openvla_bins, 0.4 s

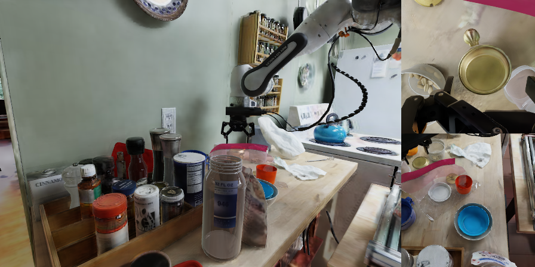R 168 51 894, -1 98 20, -99 -4 12, 87. Camera 315, 2 -98 -20

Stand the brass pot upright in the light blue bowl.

128 141 131 128 128 128 255
